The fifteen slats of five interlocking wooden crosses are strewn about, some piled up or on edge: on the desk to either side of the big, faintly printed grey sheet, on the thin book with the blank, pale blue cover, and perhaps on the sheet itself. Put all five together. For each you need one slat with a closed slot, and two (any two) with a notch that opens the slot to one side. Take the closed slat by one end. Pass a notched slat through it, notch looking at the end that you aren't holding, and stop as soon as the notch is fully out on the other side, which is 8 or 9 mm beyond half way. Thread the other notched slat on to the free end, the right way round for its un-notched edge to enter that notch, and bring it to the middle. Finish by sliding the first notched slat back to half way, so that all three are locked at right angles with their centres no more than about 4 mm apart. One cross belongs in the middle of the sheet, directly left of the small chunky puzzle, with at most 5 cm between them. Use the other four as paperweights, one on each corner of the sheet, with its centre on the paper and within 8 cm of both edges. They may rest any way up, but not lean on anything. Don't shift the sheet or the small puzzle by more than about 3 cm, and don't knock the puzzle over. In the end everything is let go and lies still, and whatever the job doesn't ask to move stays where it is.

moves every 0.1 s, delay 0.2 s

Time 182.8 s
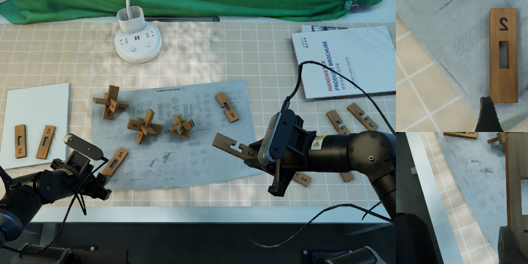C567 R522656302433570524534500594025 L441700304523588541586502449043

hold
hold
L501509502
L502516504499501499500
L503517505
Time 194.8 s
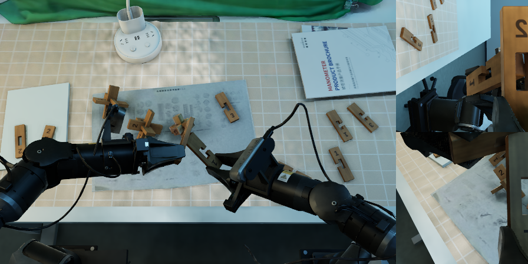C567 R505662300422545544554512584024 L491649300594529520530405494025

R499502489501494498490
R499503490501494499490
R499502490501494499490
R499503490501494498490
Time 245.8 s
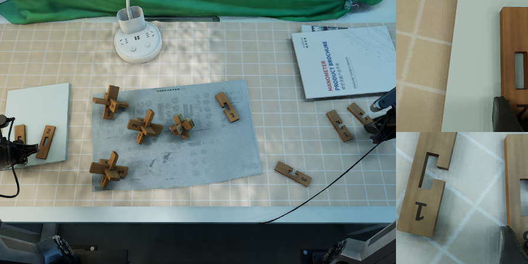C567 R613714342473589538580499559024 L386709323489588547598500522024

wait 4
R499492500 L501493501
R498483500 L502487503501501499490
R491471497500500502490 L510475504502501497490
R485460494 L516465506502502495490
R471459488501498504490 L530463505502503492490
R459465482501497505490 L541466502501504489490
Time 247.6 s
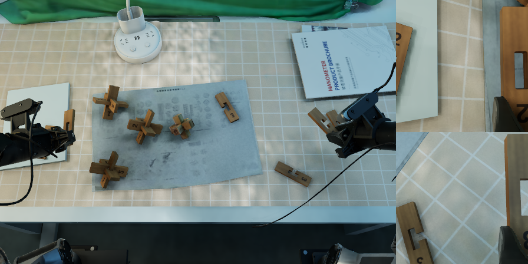C567 R573691325456580540575508566024 L430685322534581548591458506024

R438477465507496512490 L577468482497510473490
R439477464507496513490 L576467480496511473490
R441476462508494515490 L575465477495511473490
R442475461508494516490 L573464475494512473490
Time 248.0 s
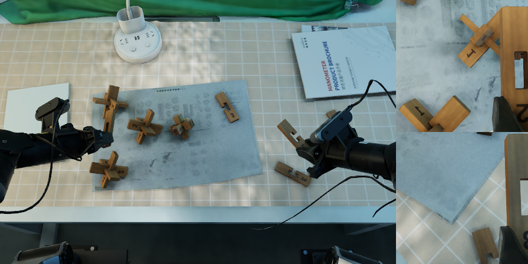C567 R552685314445572543570511570024 L455676317561568541575434499024

R447474462508493516490 L572462474492512473490
R451474464507493516490 L570460473491513474490
R458476474505494514490 L564462474491512476490
R462477482504496512490 L557463476491511479490
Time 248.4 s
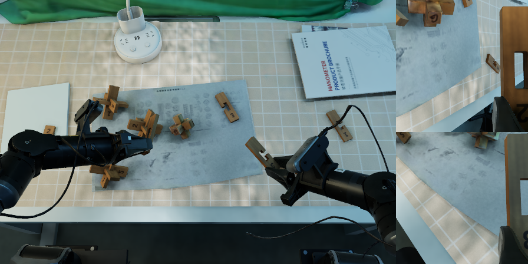C567 R533677301430557543560515578024 L478666308582551526554416496024

R468480492503498508490 L544469482493508483490
R472483499502500506490 L532475487494506488490
R479486503501501504490 L518484495497503493490
R483486506501502503490 L509489499499501496490
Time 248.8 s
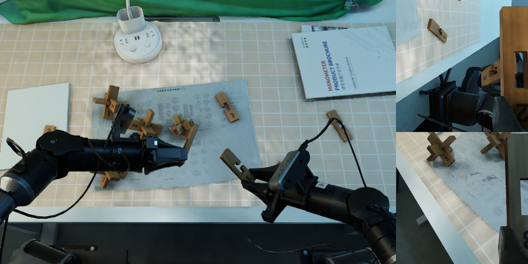C567 R522673295423549540554518582024 L492658301592537513538407500024

R490490505500502502490 L504493502
R495494505 L503494502
R498495504 L502494502
R498495503 L502494502
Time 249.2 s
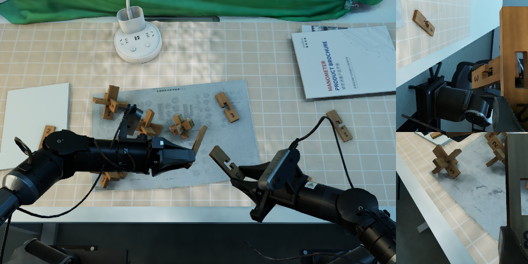C567 R517670296422547541554518582024 L495656300593534511535406501024

R498495503 L502495502
R499495503 L501497500
R499496502
R500497501
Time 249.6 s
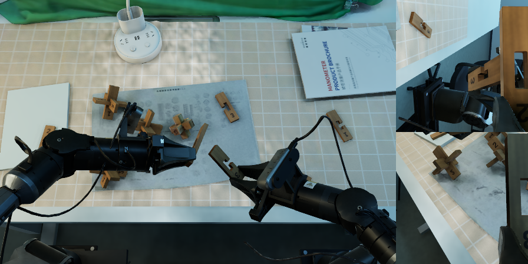C567 R516669296422547541554518582024 L496655301594533511534406501024

R500499501
hold
hold
hold
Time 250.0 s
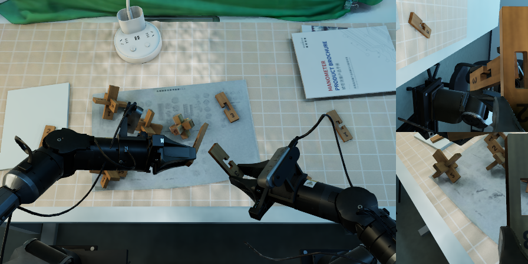C567 R516669297422546541554519582024 L496655301594533511534406501024

R497500501
R495500503500499501490
R495499503
R494499503
R494499503
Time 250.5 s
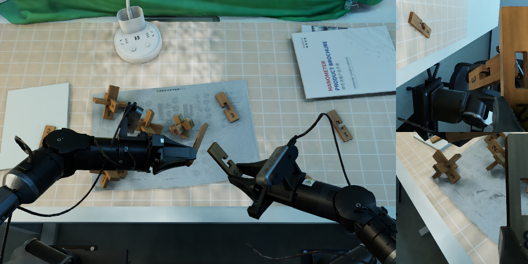C567 R515669298421546541555520581024 L496655301594533511533406501024

R495499502
R495499502
R494498502
R493498502
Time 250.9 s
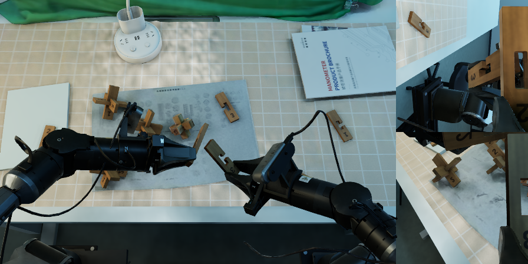C567 R514668299421546541555520581024 L496655301594533511533406501024

R494498502
R494498502
R495498501
R495499501
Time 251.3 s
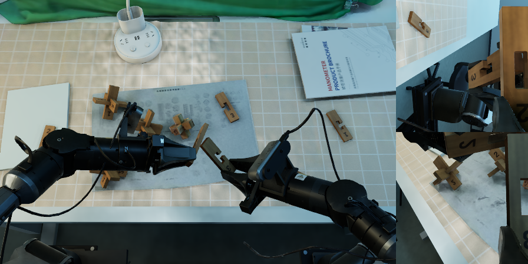C567 R512668299421546541554520582024 L496655301594533511533406501024

R495500501
R494501500
R494502499
R494501496
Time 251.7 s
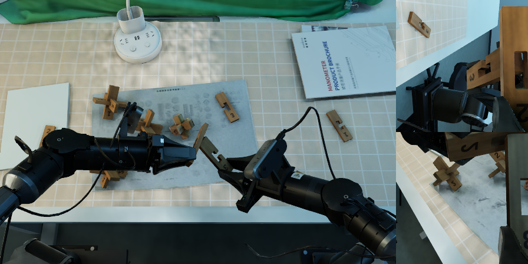C567 R511668300422546542555520581024 L495655301594533512533406501024

R494501493 L501500498
R495501491501497500490 L502499497
R495501489501496500490 L502499497
R495501488501496500490 L502499496
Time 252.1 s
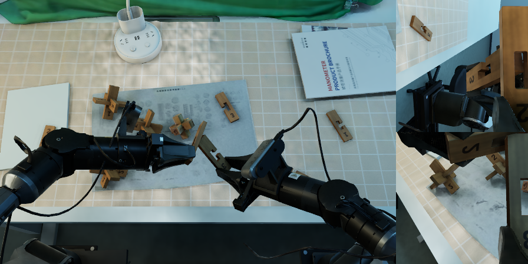C567 R510668301423546544557520580024 L495655302593534513534406501024

R495502488500495499490 L502499496
R495502488500495499490 L502499496
R495502488500495500490 L502498496
R495501489501494499490 L502498496
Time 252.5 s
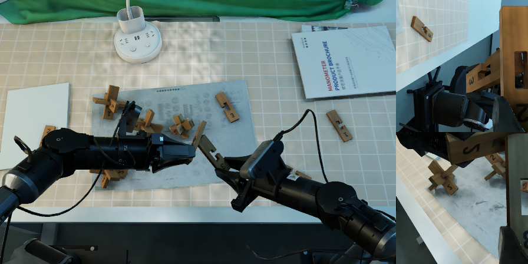C567 R510669300423546545558521579024 L495655302593534513534406502024

R496501489502494499490 L502498496
R496501489502494499490 L502498496
R496501490501494500490 L502498496
R496501490501494500490 L502498497
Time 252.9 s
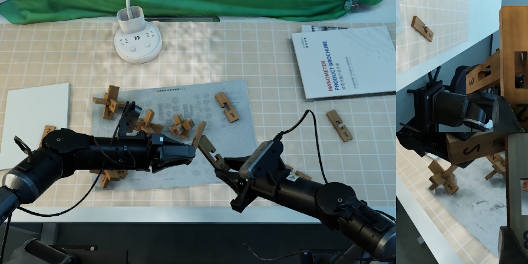C567 R510669300423546545558521578025 L495655302593534513534406502024

R496501489501494499490 L502498497
R497499488500494498490 L502498497
R499498486499494497490 L502498497
R500496486498493495490 L502498498
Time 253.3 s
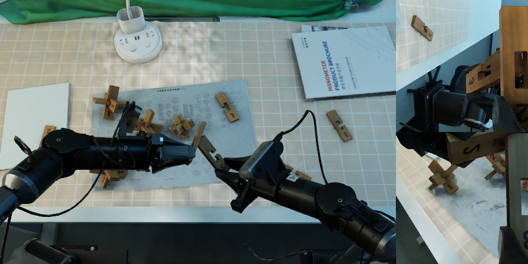C567 R510669300423546545558521578025 L495655301593534513534406502024

R501495486497493493490 L501498499
R501495488495492492490
R501494489495492491490
R501494489494492490490
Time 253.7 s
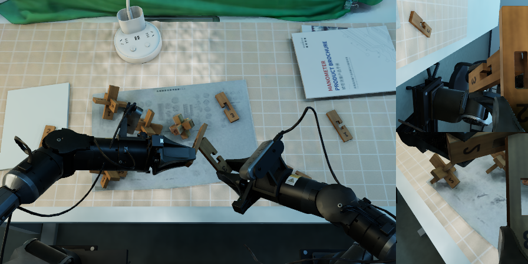C567 R511667299425552542558520579025 L495655300594533511533406501024

R500493490494492489490 L500500502
R500493492494493489490 L500500503
R500494493495493490490 L500501504
R499495495497495493490 L499501505
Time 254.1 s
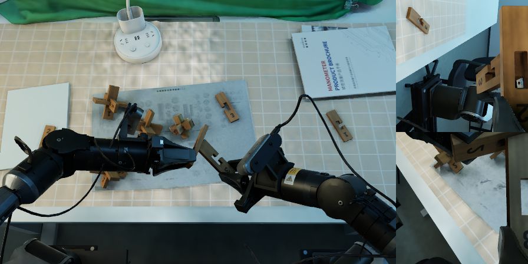C567 R512665296429562533556520581025 L496654300594533509533405501024

R499497497498497495490 L499502505
R499500498499498497490 L499501506
R499501498 L499501505
R498501498 L499501505
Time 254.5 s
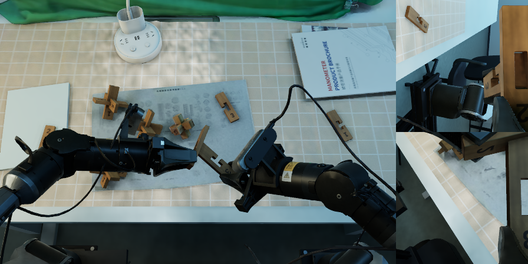C567 R512663296432568529554519582025 L496654299594533509533406501024

R498502498 L499501504
R499502497 L499501504
R499501497 L499500503
R499501497 L499500503
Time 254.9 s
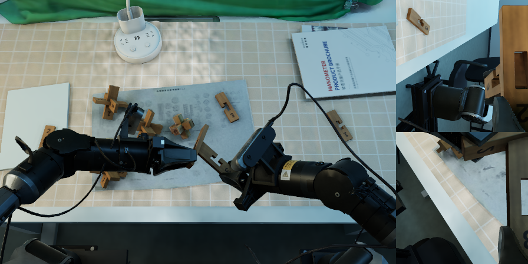C567 R512664296433568529555519582025 L496655300594533510533406501024

R499501498 L499500503
L499500502
R499500500500497499490
R499499502500496498490
R500497504500493497490
R500496504500492497490
R499497504501491498490
